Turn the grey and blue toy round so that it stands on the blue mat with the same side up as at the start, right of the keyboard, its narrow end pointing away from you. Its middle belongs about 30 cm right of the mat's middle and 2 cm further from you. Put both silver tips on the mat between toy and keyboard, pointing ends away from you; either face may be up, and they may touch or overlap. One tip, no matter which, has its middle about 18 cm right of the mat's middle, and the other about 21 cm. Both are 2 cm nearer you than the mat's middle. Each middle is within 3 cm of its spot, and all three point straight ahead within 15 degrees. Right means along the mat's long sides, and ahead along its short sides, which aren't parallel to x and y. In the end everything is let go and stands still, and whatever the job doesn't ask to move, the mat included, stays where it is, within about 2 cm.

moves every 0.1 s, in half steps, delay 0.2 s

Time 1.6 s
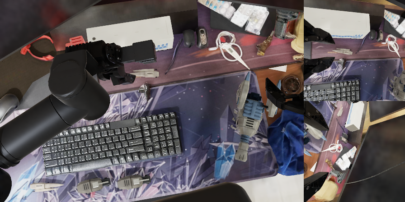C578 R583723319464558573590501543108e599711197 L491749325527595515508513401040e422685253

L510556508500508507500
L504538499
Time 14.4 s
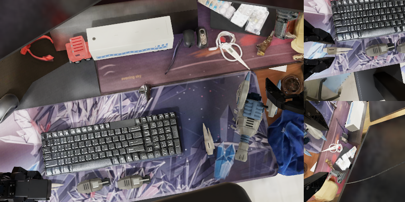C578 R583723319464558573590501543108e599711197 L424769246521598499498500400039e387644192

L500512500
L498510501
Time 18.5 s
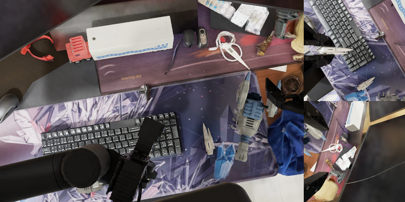C578 R583723319464558573590501543108e599711197 L498750263508598518593499464022e411687240

L569498517501470502490
L573498519501468502490
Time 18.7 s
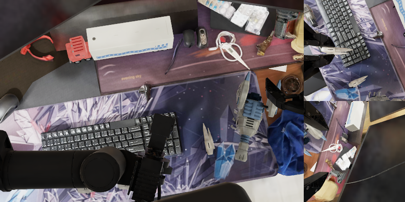C578 R583723319464558573590501543108e599711197 L506750265505598519597500476022e418683251

L578498520502466503490e615456584
L587514524504464502490e632474566
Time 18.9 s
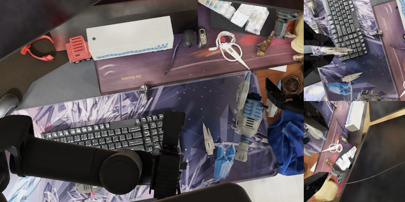C578 R583723319464558573590501543108e599711197 L514750266503598519599500488022e427680260

L594532527503460501490
L566558516501472502490
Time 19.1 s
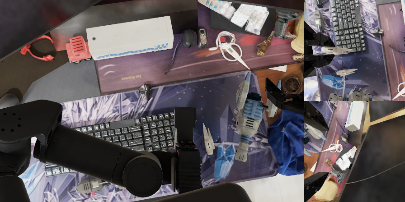C578 R583723319464558573590501543108e599711197 L520750267500598519600500499022e436677267

L534574501498486501490e556524494
L512560500e527510497
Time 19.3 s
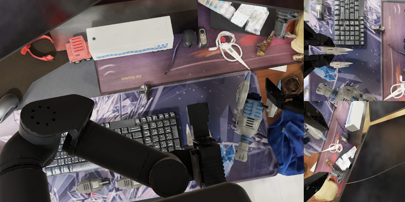C578 R583723319464558573590501543108e599711197 L531755271496598521599500516022e451679270

L501536502
L500518500
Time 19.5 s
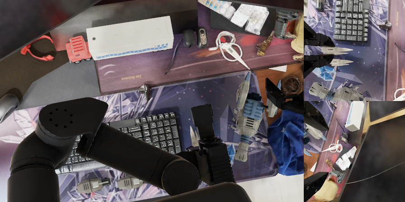C578 R583723319464558573590501543108e599711197 L534762271495598520598501520022e456681270

L502506499
L504500499
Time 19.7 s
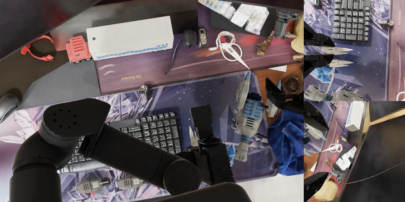C578 R583723319464558573590501543108e599711197 L533765271495598520598501520022e457682270

L504500499
L504500499
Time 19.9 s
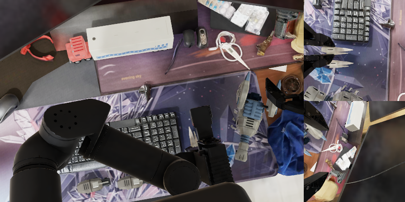C578 R583723319464558573590501543108e599711197 L533765271495598519598501520022e457682269

hold
hold
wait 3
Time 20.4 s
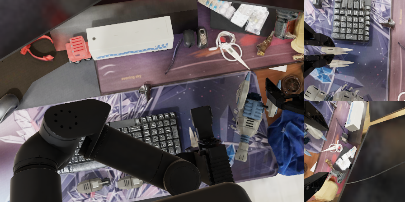C578 R583723319464558573590501543108e599711197 L534765271495598520598501520022e457682269

L501502504
L502506506502500499490
L501508509
L500508507
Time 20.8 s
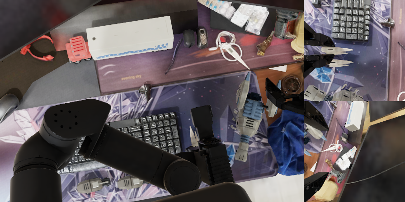C578 R583723319464558573590501543108e599711197 L534766271495598520598501520022e457682269

L500508507500502500490
L502508506
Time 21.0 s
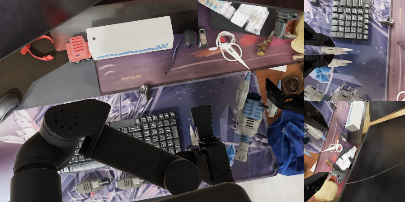C578 R583723319464558573590501543108e599711197 L534767272496598521598500520022e457682269

L499510503
L500512500
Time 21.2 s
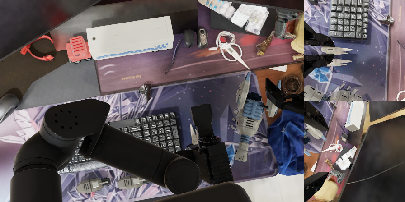C578 R583723319464558573590501543108e599711197 L534767273496598521598500519022e457682269

L499512498
L499512498
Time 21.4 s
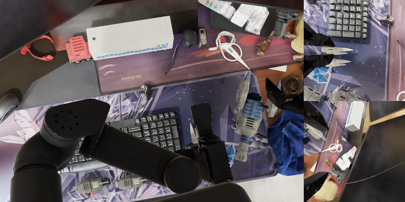C578 R583723319464558573590501543108e599711197 L534768273496598521598500519022e457682269

L499512498
L500512500
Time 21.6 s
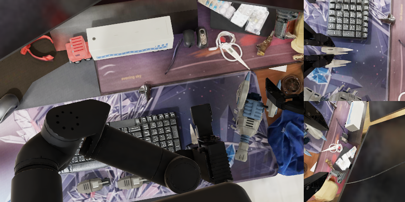C578 R583723319464558573590501543108e599711197 L534770273496598521598500519022e457683269

L500508500
L500500500
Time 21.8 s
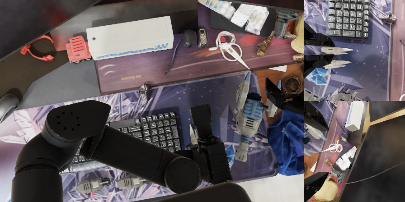C578 R583723319464558573590501543108e599711197 L534771273496598521598500519022e457683269

hold
hold
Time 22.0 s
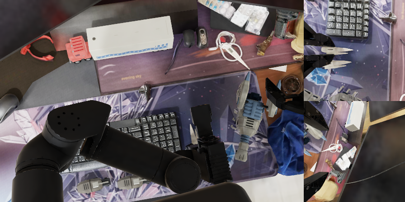C578 R583723319464558573590501543108e599711197 L534771273496598521598500519022e458684268

hold
L500500500500500500514
L500498500500500500508
L500498500500500500506
hold
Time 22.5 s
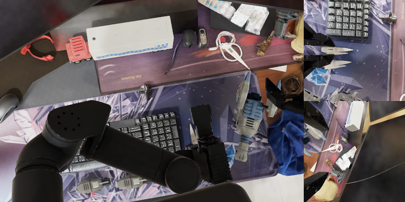C578 R583723319464558573590501543108e599711197 L534771273496598521598500519025e458684268

R498502497496490498500 L500482500
R496504491493480497500 L500464500
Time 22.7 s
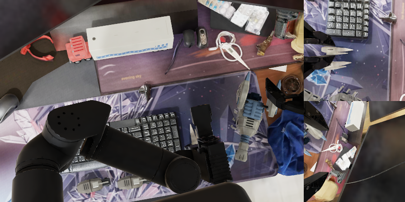C578 R583723319464558573590501543108e600710197 L534771273496598521598500519029e458683269

R498506482489462491500 L491426504
R495510474483446485500e627432536 L483396504
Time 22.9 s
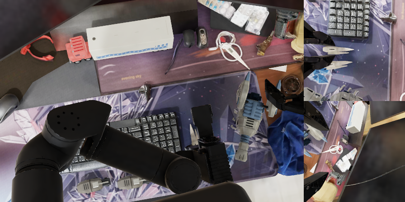C578 R581723319461559570588501548108e603709198 L535769273496598520598500519029e457683269

R500512474481438479500e634412548 L452400503
R501514473484434475500 L419418501
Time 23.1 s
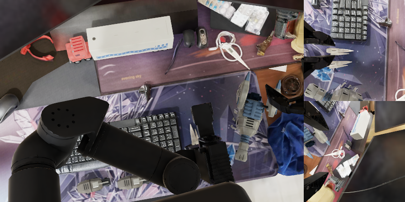C578 R580724316451563560578502562108e612705200 L534761272496598520598500519029e455679270

R497516471486434476500 L388452497e396436499
R494518468486434476500 L380474495e387434485
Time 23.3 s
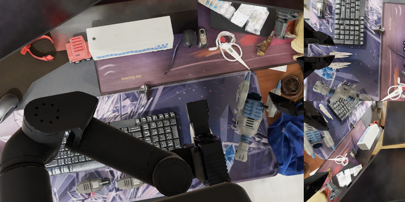C578 R579725314445569547566501575108e623698204 L530753272497598520598500519029e452676272

R494516468490434473500 L371484494
R496514472495434470500 L373484493
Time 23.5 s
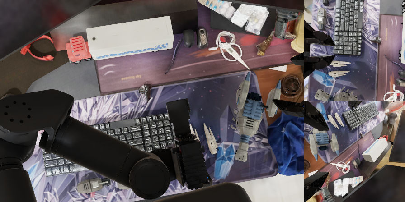C578 R578726310442577525540500592108e634687212 L516747271497598520598499519029e438669271

R496514472499434472500 L392486492
R496514472501432473500 L409488496e418440451
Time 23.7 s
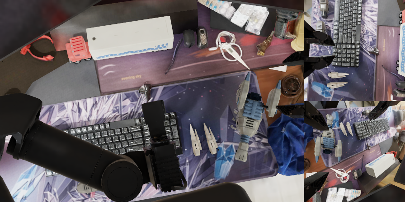C578 R577727306445583509516500599108e640678219 L503746270496598520598500519029e425663267

R496514472503434472500 L438492497e450446468
R494512473506434472500 L458492501
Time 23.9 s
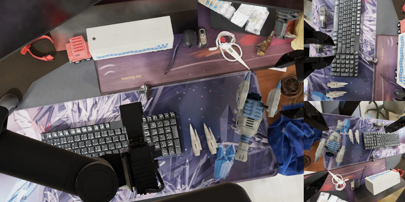C578 R576728304451587499497500600108e643672225 L495745270496598520598500519029e416660262

R495510474511436476500 L481496500
R499510477512442478500 L492498503
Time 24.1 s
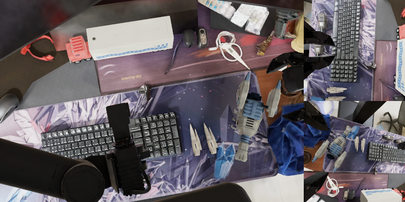C578 R575730300464592487467500594108e645662234 L488744269496598520598500519029e410654258

R495510474513442480500 Le507478510
R499508472515438478500 Le510474512
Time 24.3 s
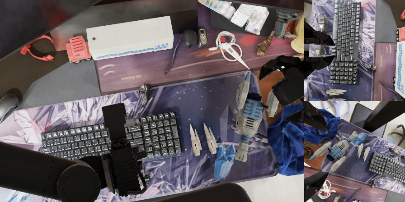C578 R574731298474595485446499584108e645652241 L486744269496598520598500519029e409652257

R498514468516436480500 L499496503
R492516467519434485500
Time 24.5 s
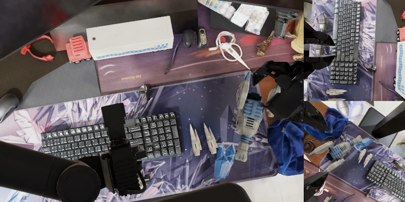C578 R573731296484598487429499571108e643639247 L486744269496598520598500519029e410651258

R492518469517442489500
R490522473514452493500 Le508482509
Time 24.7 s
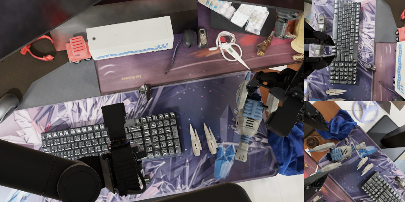C578 R573733294494599491414499552108e641632252 L486744269496598521598500519029e410650259

R495524482509470496500 Le509478511
R496526486503486498500 L498498504
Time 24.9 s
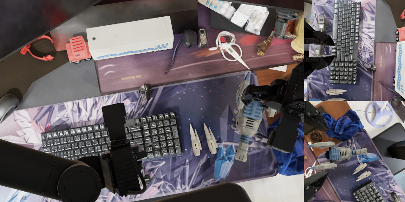C578 R572735291499600497406500534108e640630254 L486744269496598520598500519029e411649259

R499516491
R501506494
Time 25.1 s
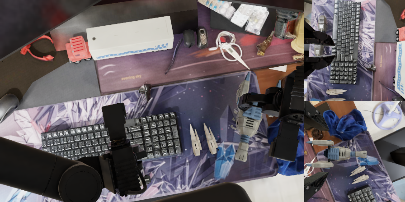C578 R571737290500600500403500525108e639630255 L486744269496598521598500519029e412647260

hold
hold
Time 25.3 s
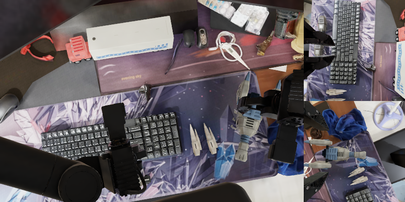C578 R571738289500600500403500524108e638629256 L486744269496598521598500519029e412647260

R494510494500500500484
R490520488498502501484
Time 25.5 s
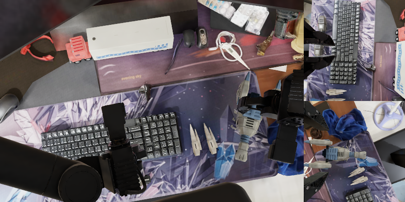C578 R571738289500600500403500524108e638629256 L486744269496598521598500519029e412647260

R481544479498504501487
R478566474500504500494
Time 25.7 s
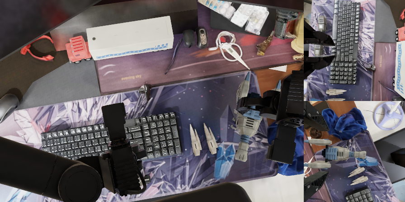C578 R571739289500600501403500524106e638629256 L486744269496598521598500519029e412647260

R484582472
R493590478
